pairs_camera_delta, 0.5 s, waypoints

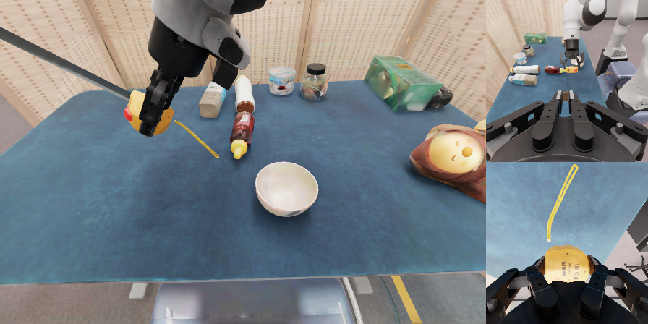R -157 -80 342, -54 60 59, 2 71 -70, 64. L -502 -263 212, 84 40 38, -2 71 -70, 11. Camera 357, -3 -70 -72

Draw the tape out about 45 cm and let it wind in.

R: position x=+1 y=-3 z=+0 rotation rx=+0.4 ry=+0.2 rz=+0.1 grip=-40 | L: position x=-94 y=-46 z=-41 rotation rx=+0.0 ry=+0.4 rz=+0.1 grip=-11
